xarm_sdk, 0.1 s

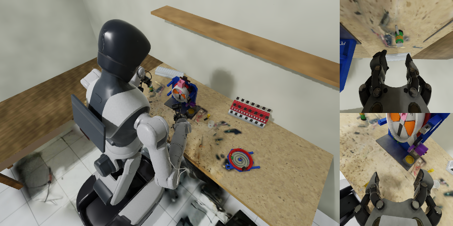R 391 -111 164, 66 58 -48, 73 -65 22, 100. L 472 360 145, 43 11 -90, -19 98 3, 47. Camera -269 -590 1164, 47 43 -77, 67 -74 0
right.set_servo_cartesian([391.0, -111.1, 164.0, 155.5, -58.4, 69.3])
right.set_gripper_position(703)
left.set_servo_cartesian([472.2, 360.1, 145.0, 178.4, 26.4, -169.5])
left.set_gripper_position(331)

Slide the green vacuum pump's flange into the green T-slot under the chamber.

right.set_servo_cartesian([379.8, -107.4, 160.3, 145.7, -54.8, 82.5])
right.set_gripper_position(705)
left.set_servo_cartesian([494.6, 366.9, 140.2, 182.3, 20.8, -161.0])
left.set_gripper_position(337)
